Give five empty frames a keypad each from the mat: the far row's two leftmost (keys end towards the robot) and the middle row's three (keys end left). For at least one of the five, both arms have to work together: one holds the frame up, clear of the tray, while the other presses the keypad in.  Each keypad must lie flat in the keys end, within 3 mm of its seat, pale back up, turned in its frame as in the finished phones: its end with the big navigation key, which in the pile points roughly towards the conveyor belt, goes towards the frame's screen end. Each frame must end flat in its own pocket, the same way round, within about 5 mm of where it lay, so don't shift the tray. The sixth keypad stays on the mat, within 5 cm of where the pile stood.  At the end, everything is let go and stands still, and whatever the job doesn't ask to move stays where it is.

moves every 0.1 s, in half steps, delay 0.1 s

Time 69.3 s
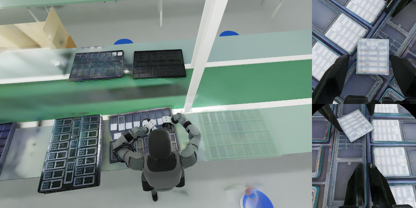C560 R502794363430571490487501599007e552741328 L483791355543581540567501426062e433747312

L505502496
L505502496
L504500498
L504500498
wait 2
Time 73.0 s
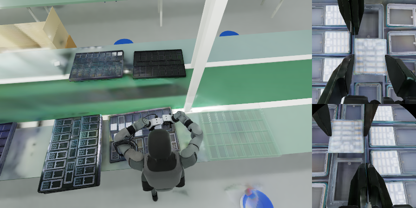C560 R503788363431572490487502599001e556737328 L492781354558581507513500401046e437736321

R494486501
R496488502
R496488502
R495488504
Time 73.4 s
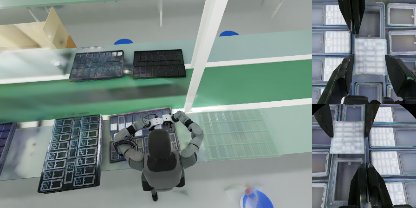C560 R503787363431572490487502599001e556737328 L492782355558581507513500401046e437736321

R495490504
R496492502
R497496501
hold
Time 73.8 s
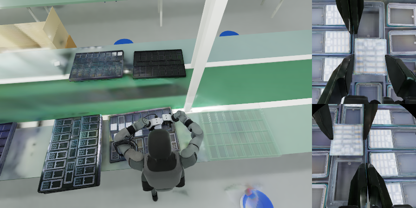C560 R502786363430571490487501599001e556737328 L492782355558581507513500401046e437736321

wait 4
L499502502
L497504505
L497504505
L499504502
hold
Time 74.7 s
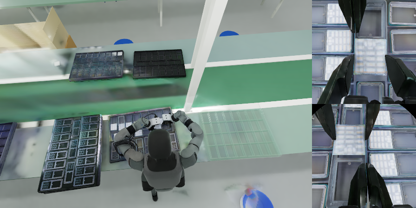C560 R502786363430571490487501599001e556737328 L492782355558581508513500401046e437736321

hold
hold
hold
L502502501500500500514
L500502500500500500509
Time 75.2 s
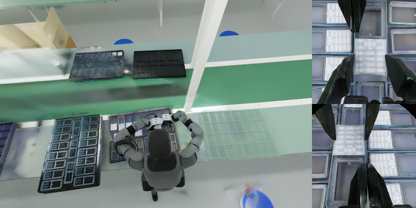C560 R502786363430571490487501599001e556737328 L492782355558581508513500401049e437736321

hold
hold
hold
hold
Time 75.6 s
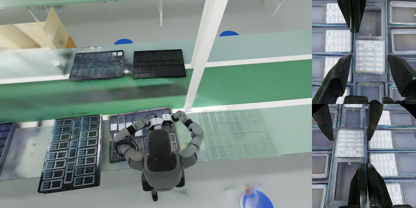C560 R502786363430571490487501599001e556737328 L492783355558581508513500401055e437737321

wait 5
L503498502502498501465
L508498503502498501465
L511500505500500500479
L513500509
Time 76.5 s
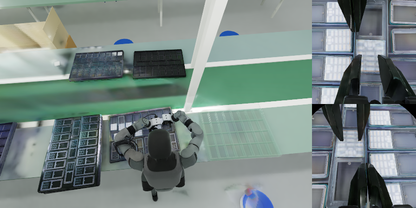C560 R502786363430571490487501599001e556737328 L492783355557581508514500401023e438737321

L510504511
L506508509
L506510506
L502510504
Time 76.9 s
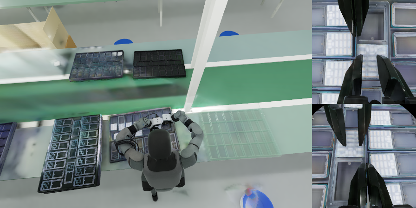C560 R502786363430571490487501599001e556737328 L494784356558581508513500401020e439737322

L501508503
L500506500
L500504500
L500504500
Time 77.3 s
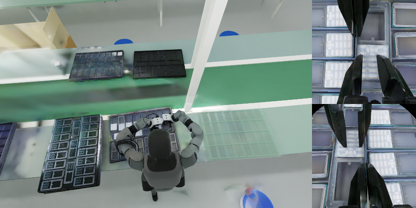C560 R502786363430571490488501599000e556737328 L494784357559581508513501401020e439738322

L500504500
L500504500
L500504500
hold
R500504500 L498496499
R500508500 L498488499
R500522500 L477476495499492502500
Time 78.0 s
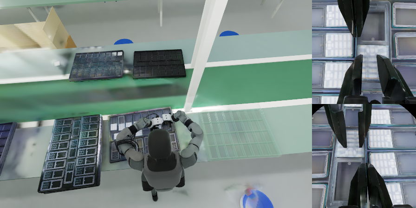C560 R502786363430570490487501599000e555737328 L494785357558581508513500401020e438737321

R503536499 L459462493500488500500
R509538501 L429458488501480498500
R513532501 L412462481500476496500
R512526500 L389468476500468496500
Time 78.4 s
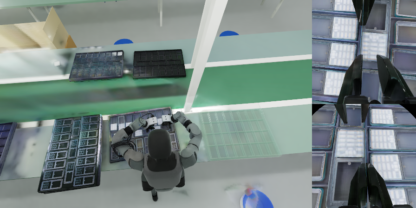C560 R501790363429569490486501599000e553739328 L479781355553583515527500404020e431733314

R510524499 L386466474503468495500
R510522499 L380468475504466493500e452460400
R510520499 L383468479504466493500e470454407
R511520498 L378466486509466494500
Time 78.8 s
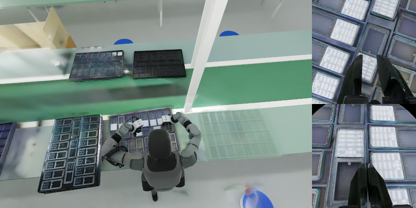C560 R501791363429569490486500599000e553740328 L458779348548584524546499411020e422726300

R511518498 L376462494510466495500
R510516499 L372470492510466495500
R508516498 L372474492509464494500
R508514498 L383484489505468496500
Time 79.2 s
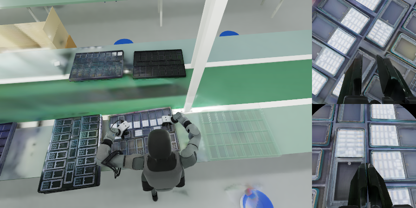C560 R501792363429569490486500599001e552741328 L432776344541583537567500425020e421716289

R509512497 L397486491504470498500
R511512498 L420490491503478499500
R510512499 L433492490503480499500
R508510498 L452496493502486501500
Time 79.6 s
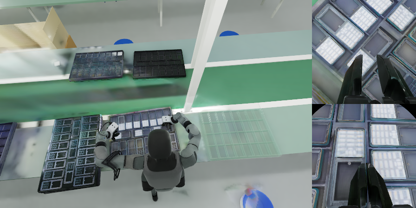C560 R501793363429569490486500599001e552741328 L419775342537582543576500435020e421714287

R508510498 L464498496502490501500
R507510497 L479498499
R506508499 L487496499
R506506499 L492494497
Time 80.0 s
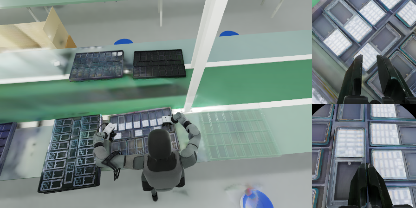C560 R501793363429570490487500599001e552741328 L414775341535582545579501438020e421715287

R506504499 L494496498
L494496498
L494494498
L496496500
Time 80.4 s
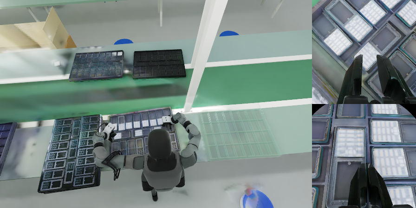C560 R502794363430571490487501599001e552741328 L414775341535582545579500439020e421715287

L496496500
L496498500
hold
hold
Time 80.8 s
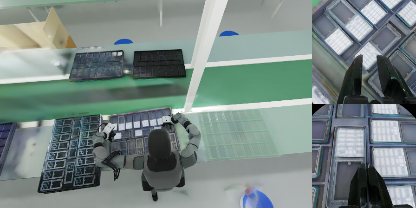C560 R502794363430571490487501599001e552741328 L414775341534582545579501439020e421715287

hold
hold
R500500500500500500514 L500500500500500500540
R499500502500500500508 L500500500500500500540
R497498501 L500500500500500500540
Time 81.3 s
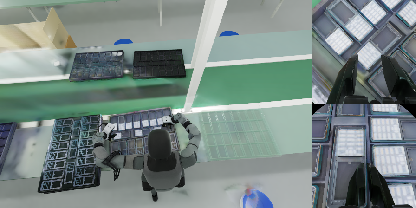C560 R503795363430571490488502599009e552741328 L414775341534582545579501439054e421715287

R494496501 L500500500500500500526
R491494499 L500500500500500500514
R493496500
R494496501
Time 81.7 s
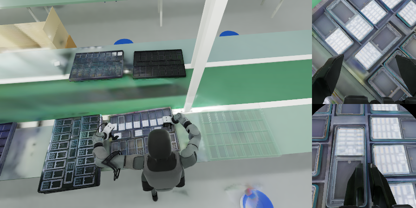C560 R503795363430571490487502599007e552741328 L414775341534582545579501439080e421715287

R499496502
hold
R500496500
R500494500
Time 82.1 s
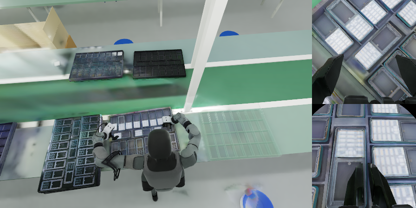C560 R502794363430571490487501599007e552741328 L414775341534582545579501439080e421715287

R500490500
R499486502
R502478501
R502470501
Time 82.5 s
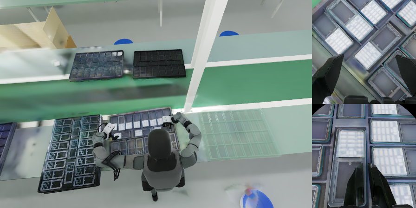C560 R503793363431571490487501599007e554740328 L414775341534582545579501439080e421715287

R519462503
R531456503
R533466504
R524476503
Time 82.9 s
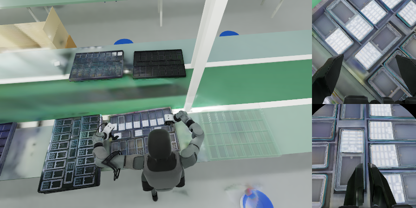C560 R507787364431572491487501599007e557737328 L414775341534582545579501439080e421715287

R513486501
R509492504
R505496503
R502498504
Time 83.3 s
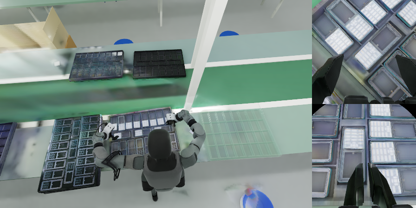C560 R510785364431571490486501599007e559736327 L414775341534582545579501439080e421715287

R501496503
hold
hold
hold
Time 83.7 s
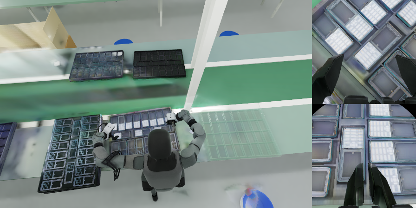C560 R510785364430571490487501599007e559736327 L414775341534582545579501439080e421715287

hold
hold
hold
hold
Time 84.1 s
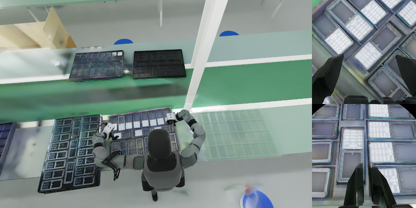C560 R510784364430571490487501599007e559735327 L414775341534582545579501439080e421715287

hold
hold
hold
hold
